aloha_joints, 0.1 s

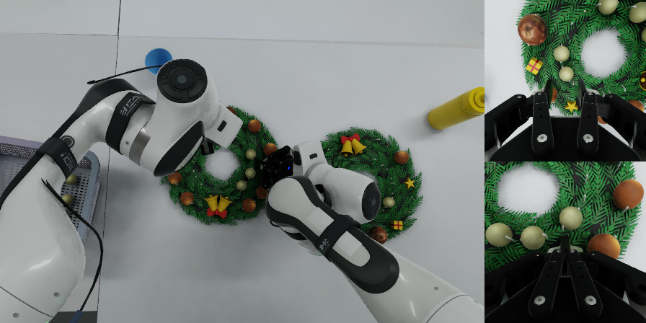R joints 8 19 25 -124 70 170 -97, 556 -58 31, 30 54 -79, 87 -48 0, 0. L joints -20 27 -14 -87 10 115 43, 617 88 115, 3 2 -100, -97 -23 -3, 37. Camera 435 1 867, 15 -1 -99, 2 -100 1
[-0.353, 0.478, -0.253, -1.519, 0.166, 2.014, 0.748, 0.42, 0.141, 0.337, 0.430, -2.165, 1.229, 2.961, -1.699, 0.00]

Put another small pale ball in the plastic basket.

[-0.380, 0.627, -0.257, -1.404, 0.182, 2.027, 0.763, 0.42, 0.142, 0.369, 0.426, -2.157, 1.224, 2.967, -1.710, 0.00]
